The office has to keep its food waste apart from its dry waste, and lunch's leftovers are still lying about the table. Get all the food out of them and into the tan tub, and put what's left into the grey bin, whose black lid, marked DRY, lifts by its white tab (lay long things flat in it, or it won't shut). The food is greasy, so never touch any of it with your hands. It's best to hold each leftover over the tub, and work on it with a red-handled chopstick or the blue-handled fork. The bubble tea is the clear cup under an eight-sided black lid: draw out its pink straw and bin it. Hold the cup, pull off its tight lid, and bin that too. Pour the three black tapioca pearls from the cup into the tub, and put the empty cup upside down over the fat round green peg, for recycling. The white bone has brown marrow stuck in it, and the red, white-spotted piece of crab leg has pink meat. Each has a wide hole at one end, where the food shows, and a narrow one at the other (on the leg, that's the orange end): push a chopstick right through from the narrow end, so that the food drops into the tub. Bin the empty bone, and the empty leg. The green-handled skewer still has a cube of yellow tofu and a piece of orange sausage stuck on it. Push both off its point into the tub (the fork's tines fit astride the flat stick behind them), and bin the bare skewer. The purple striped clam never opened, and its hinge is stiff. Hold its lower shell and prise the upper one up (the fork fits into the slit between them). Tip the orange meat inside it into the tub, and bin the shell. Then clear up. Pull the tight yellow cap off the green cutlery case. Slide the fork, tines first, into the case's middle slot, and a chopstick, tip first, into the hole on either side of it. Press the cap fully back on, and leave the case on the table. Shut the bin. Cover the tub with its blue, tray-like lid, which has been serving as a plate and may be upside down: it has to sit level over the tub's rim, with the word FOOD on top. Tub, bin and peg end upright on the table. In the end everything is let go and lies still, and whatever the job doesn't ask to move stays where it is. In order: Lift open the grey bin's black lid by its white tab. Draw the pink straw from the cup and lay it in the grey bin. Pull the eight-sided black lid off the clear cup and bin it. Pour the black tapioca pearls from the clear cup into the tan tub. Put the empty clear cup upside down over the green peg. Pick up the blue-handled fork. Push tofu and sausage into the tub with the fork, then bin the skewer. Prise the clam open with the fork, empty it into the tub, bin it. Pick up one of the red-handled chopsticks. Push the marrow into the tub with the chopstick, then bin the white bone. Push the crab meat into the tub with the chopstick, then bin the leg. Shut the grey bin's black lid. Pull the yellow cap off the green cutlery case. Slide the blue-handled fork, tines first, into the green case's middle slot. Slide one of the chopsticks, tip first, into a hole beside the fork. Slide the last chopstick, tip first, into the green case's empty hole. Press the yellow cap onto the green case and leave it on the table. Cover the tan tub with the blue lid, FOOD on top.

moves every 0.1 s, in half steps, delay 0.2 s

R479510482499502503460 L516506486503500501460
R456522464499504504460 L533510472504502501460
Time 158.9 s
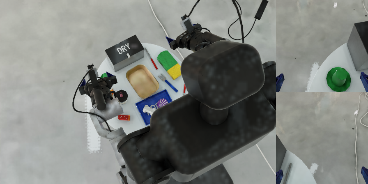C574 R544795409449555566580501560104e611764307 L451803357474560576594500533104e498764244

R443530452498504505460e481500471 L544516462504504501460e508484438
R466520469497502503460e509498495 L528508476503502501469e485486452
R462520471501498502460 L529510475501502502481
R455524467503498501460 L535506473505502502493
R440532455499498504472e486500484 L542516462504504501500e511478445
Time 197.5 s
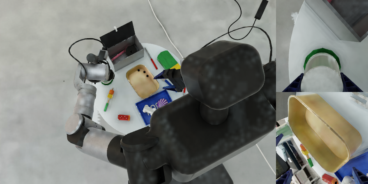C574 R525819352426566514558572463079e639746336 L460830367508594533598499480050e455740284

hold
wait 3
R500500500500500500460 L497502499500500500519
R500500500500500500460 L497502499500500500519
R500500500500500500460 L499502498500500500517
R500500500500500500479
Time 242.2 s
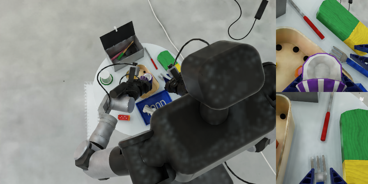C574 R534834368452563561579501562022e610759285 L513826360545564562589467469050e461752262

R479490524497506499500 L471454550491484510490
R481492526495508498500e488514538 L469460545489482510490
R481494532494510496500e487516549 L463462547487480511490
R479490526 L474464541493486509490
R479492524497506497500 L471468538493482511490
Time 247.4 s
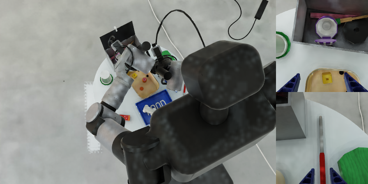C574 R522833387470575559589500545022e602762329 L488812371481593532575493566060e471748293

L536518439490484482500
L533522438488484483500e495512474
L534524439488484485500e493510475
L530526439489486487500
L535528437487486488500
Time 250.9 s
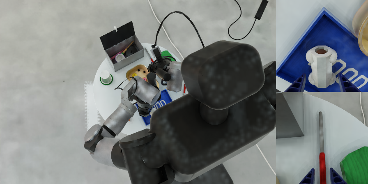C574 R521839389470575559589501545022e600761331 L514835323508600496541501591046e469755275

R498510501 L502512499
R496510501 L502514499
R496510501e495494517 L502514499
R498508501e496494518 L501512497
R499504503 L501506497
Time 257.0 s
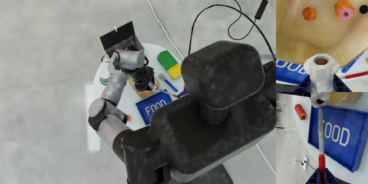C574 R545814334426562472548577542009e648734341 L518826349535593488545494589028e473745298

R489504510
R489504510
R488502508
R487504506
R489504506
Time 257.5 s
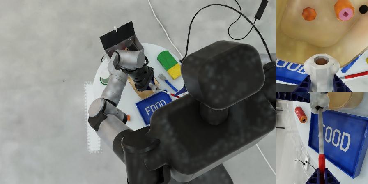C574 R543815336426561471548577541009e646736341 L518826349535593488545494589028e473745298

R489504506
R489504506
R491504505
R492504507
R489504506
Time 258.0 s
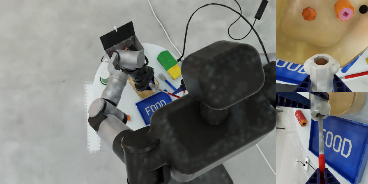C574 R540816337426561471548577541009e644738343 L518826349535593488545494589028e473745298

R487504506
R489504506
R490504508
R487504506
R487504506
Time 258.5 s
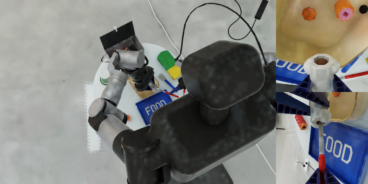C574 R537817339426561471548577541009e641739344 L518826349535593488545494589028e473745298

R489504506
R494502506
R492502507
R488504508
R486504509
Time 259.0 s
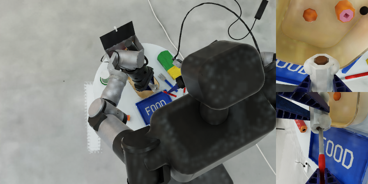C574 R534818340426561471548577541009e638741345 L518826349535593488545494589028e473745298

R488504508
R488504508
R489504506
R489504506
R489504506
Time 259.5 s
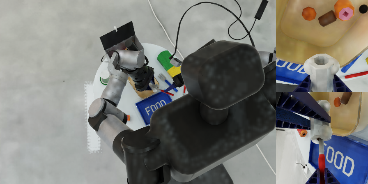C574 R531819341426561471548577541009e636742345 L518826349535593488545494589028e473745298

R493504505
R497502503
hold
hold
hold
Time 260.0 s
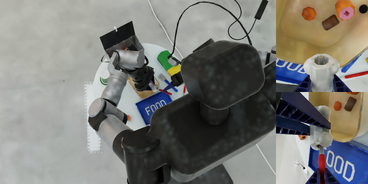C574 R530820342426561471548577541009e636742346 L518826349535593488545494589028e473745299

hold
R527492486 L491504505
R552482473 L484506508
R541488479 L488504508
R538486481 L488504508
R550482474 L484506510
R539488478 L487504506
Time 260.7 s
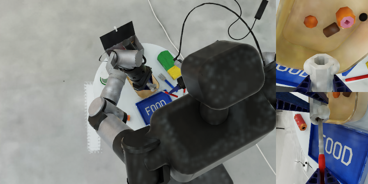C574 R538817338426561471548577541008e642739343 L515827350535593488546494589028e473745299

R510496492503502501492 L488496525512508504490
R494502502507504502492 L482488546524516509490
R496506499507506502492 L475480557528518514490
R495504498505506502492 L475480557527518516490
R495504498504506501492 L477472561526520514490
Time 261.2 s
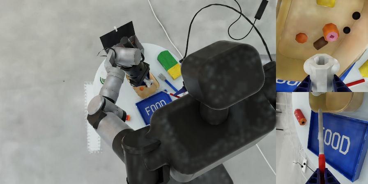C574 R542816336425562476548576543009e647736340 L509825360527596500555484582028e472742301

R492504496507504502492 L477468561524518515490
R494502496 L483478544517510511490
R496502495503504501492 L488476540516512509490
R496502499504506501492 L482470551520514510490
R496502495 L485470548518512509490
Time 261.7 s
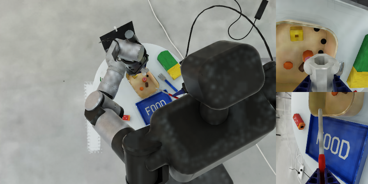C574 R541817336424562481549574546009e647736339 L505819371518597513566478571028e470739304

R494502496504502501492 L484472546517512511490
R495504498507504502492 L481468555522514514490
R496502495 L484472546518510511490
R497502497503504501492 L483478544518512511490
R494502500505506502492 L480476553524516515490
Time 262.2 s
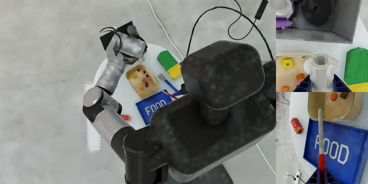C574 R540818335423562485550573547009e648738336 L501811385511595529576473559028e469735306

R492502496507506502492e504514469 L479480556527516518490
R493504498507506502492 L484490550527518518490
R493504498505506502492 L487504543525518517490
R494504500507506502492 L487512536525516517490
R493502498507506502492 L489526529524514515490
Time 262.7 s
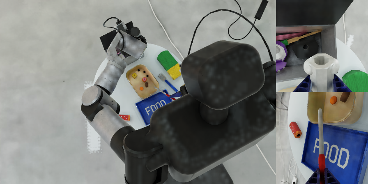C574 R538819335422562492551570550009e648740331 L496807399503587550588474540028e469735306

R493502498505506502492 L491536522524514513490
R494502500505506502492 L493552511514510510490
R494502502505506502492 L499556503506506506490
R496502499504504501492 L501544502
R497500499503504501492 L497538499
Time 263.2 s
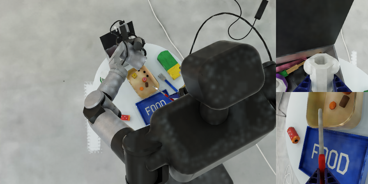C574 R536820335421561499552568552009e648743325 L494816405501577564594478526028e470739303

R497500499 L497532499
R498500501503502501492 L497528497
L499522498
R500500500 L501518497
R498500501503502501492 L501518497
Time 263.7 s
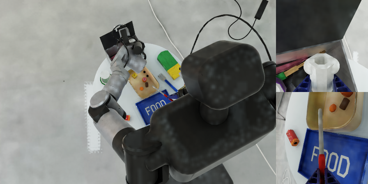C574 R535820335420561502552567552009e647744321 L494823405500577564594478526028e474742303

L499516498
L499516498
L499516498
L501512497
L501506497
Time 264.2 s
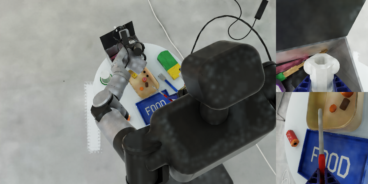C574 R535820335420560503552567553009e647745320 L494826405500577564594478526028e476742304

hold
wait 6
L500500500502500499514
L500500500502500499512
L498500501500500500510
hold
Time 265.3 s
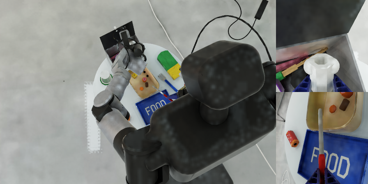C574 R535820335420560503552567553009e647745320 L494827404501577564594478526038e477743304

hold
hold
L500472494
L500446487
L499436473497494497500
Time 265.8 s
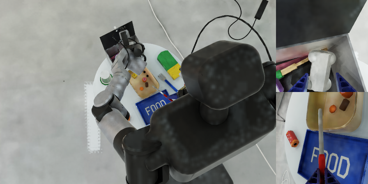C574 R535820335420560503552567553009e647745320 L494826404500577564594478526038e474742303

L499438460492490494500
L496450446489486493500
L494460441489482491500
L496472444489484491500
L494476445489484491500
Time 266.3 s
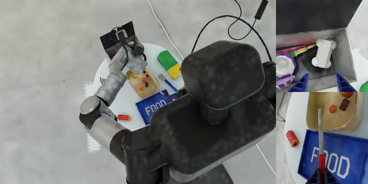C574 R535820335420560503552567553009e647745320 L492813392497582557589477538038e465741297

L493480437486480490500e486510471
L494484447487484494500e491510475
L494490445489482491500
L488494436486478490500
L490498448489482493500
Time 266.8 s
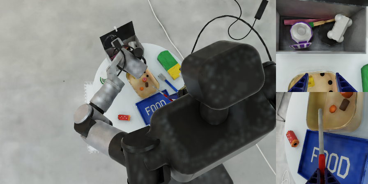C574 R535820335420560503552567553009e647745320 L490808378495589546580476555038e460742291

L494502451489482493500
L489510438487476492500
L489510451489482493500
L492514452491482493500
L489520443489476493500
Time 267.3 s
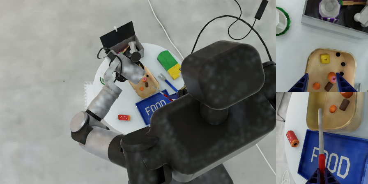C574 R535820335420560503552567553009e647745320 L488810363494594534567479571038e458744284

L490520448490482495500e506520468
L493520449490482495500e507520466
L492526441489476493500
L493524449492480494500
L490522448490480497500
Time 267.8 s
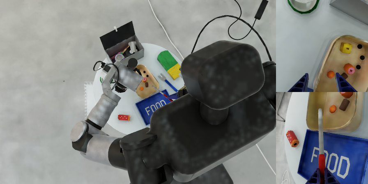C574 R535820335420560503552567553009e647745320 L486816349494597524551483584038e458747277

L490524440490476497500
L491524444491480499500
L493522443491480499500
L493522437490476497500
L492520439491478499500
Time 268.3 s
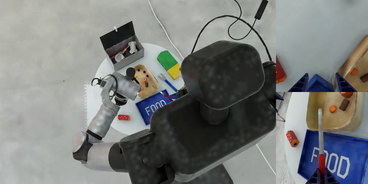C574 R535820335420560503552567553009e647745320 L484822335492599515534489593038e459750268

L494518445491480499500
L496518446491482499500
L496516451492484501500
L496510465494488500500
L497512473496490499500e490492491
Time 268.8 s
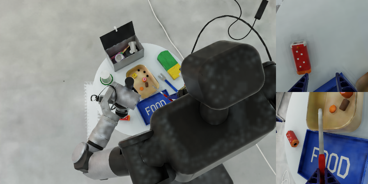C574 R535820335420560503552567553009e647745320 L483827321492600505517496599038e460751260

L497512478498492501500e489492491
L497512480496494501500
L499510484
L497510486498496501500
L499506492
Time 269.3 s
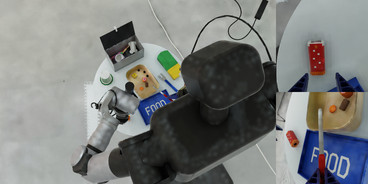C574 R535820335420560503552567553009e647745320 L483830316491600502510499599038e459751257

L499508496
L497510499e493494505
L499512496e493494505
L495510498
L497506499
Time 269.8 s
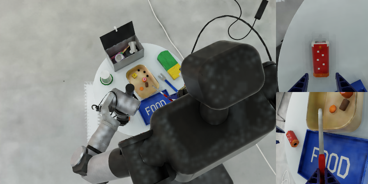C574 R535820335420560503552567553009e647745320 L483832315491600501509499600038e459751256

hold
hold
hold
L498516501500498500507
L498530501500498500506
L499532496
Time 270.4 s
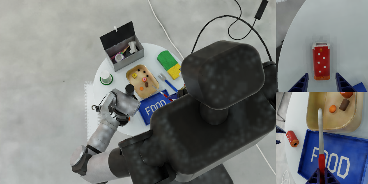C574 R535820335420560503552567553009e647745320 L483835315491600502508499600043e459751257

L499518496
L499514496
L499516498
L501516497
L499514498
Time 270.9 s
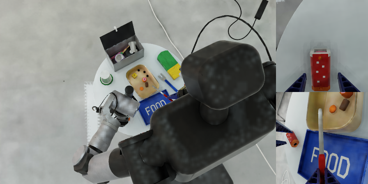C574 R535820335420560503552567553009e647745320 L482840315491600501508499600044e460752257

L499514498
L499514498
L501512497
L499506498
hold
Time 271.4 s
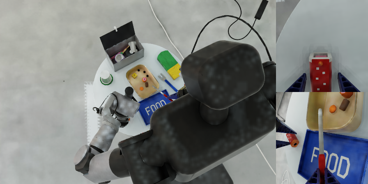C574 R535820335420560503552567553009e647745320 L482842315491600501508499600044e461752257

hold
hold
L500500500497500499460
L500500500497500499460
L499500503500500500470
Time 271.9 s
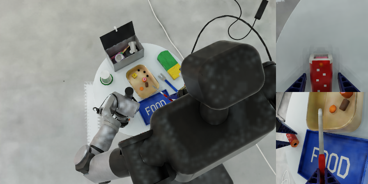C574 R535820335420560503552567553009e647745320 L482843314492600500508501600029e461752257

L500500500500500500474
L500500500500500500474
L500500500500500500474
R506512498 L500482500
R513522495500502500492 L501466502
R513522495 L512454515505506496490
R508516497 L524452526506512492490
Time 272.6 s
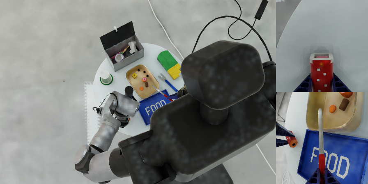C574 R536822335420560504553567553009e647744320 L483840314492600499508501600027e461752258

R503510501 L535454539507518489490
R499506504 L538458548509522489490
R497502503 L536466543507518489490
R499504503 L533470548506518492490
R499504503 L534470556507520491490
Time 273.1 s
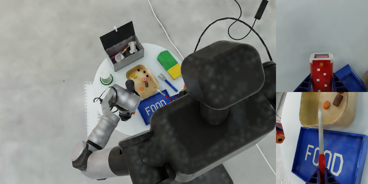C574 R537825335420560504553567552009e647744321 L491830322502600505523495597027e459750263

R499504503 L532472555507520491490
R497502503 L529480558506520494490
R495500504 L529482566509520495490
R495500504 L528484562509520497490e521504543
R496502506 L527496560510520499490e525506540
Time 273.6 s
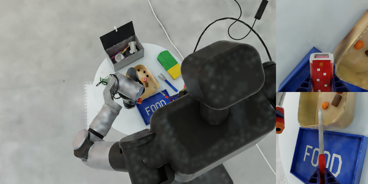C574 R537825335420560504553567552009e647745322 L500824337510599510540486590027e461750273

R496502506 L527506565510518499490
R495500504 L523510560508518499490
L512506534506510500490
R496500501 L509510525504508501490
R497500503 L509516526504508501490
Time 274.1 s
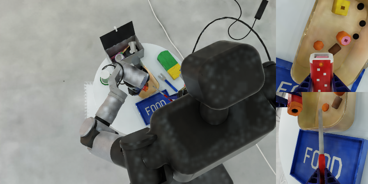C574 R536825336420560504553567552009e646745322 L506824351513598516554479582027e466750283

R497500503 L510514528504508501490
R497502503 L505512521504506501490
L506510517504506499490
L505508513
L504506511503504501490
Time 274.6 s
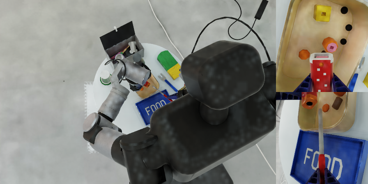C574 R535825336420560504553567552009e646746322 L508828356515597519559476577027e468750286

R499500503 L506506511
L504506511502504499490
L504504511
L501504508
L502500506
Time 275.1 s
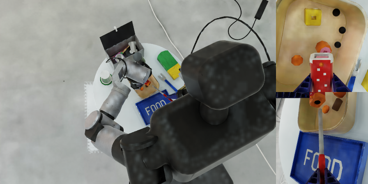C574 R535825337420560504553567552009e645746323 L509829359515597520561475575027e470750288

hold
hold
hold
R495500504
R492500507
R491498510503498501492
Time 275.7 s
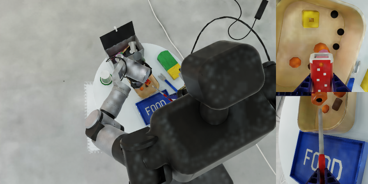C574 R535826337420560504553567552009e645746323 L509829360516597520561474575027e470750289

R491498510
R489498510
R489500510
R488500513
R489500510
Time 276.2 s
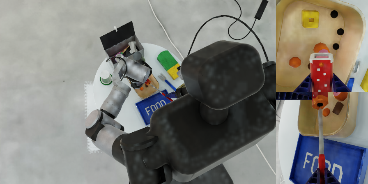C574 R533826339420560503552566553009e644747325 L509829360516597520561474575027e470750289

R488498508
R489498510
R487500511
R487500511
R487500511
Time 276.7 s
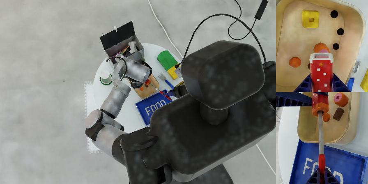C574 R530826341420560503552566554009e641748326 L509829360516597520561474575027e470750289

R487500511
R487500511
R492498507
R493498509
R489500510
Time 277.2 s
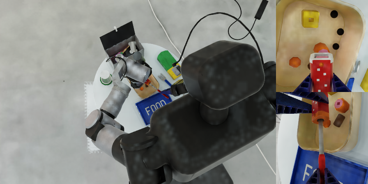C574 R528826343420560503552566553009e639749327 L509829360516597520561474575027e470750289

R487500511
R488500508
R488500508
R487498511
R485498512
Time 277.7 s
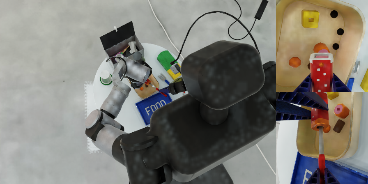C574 R526826345420560503552566553009e637750329 L509829360516597520561474575027e470750289

R490498508
R490498508
R489498510
R485498512
R487500511
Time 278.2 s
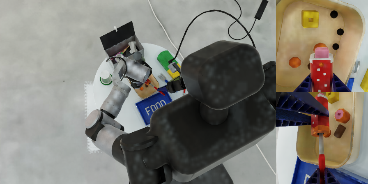C574 R523826347420560503552566553009e635751330 L509829360516597520561474575027e470750289

R487500511
R489500510
R488500508
R491500505
R494500502
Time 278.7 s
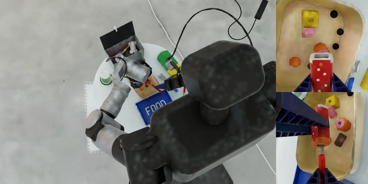C574 R521827350420560504552566553009e633752332 L509829360516597520561474575027e470750289

hold
hold
hold
R520496478 L491502505
R545494459 L485502512
R538496468 L485502512
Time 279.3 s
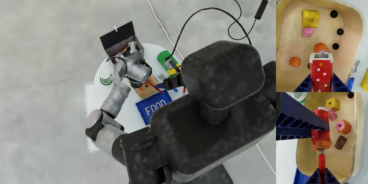C574 R521826349420560504552566554008e634751331 L509829360516597520561474575027e470750289

R536496470 L485500512
R544492463 L484502514
R536498469 L485502512
R520474514509506490492 L485472531510508509490
R515450556521510482492 L482444551519514517490
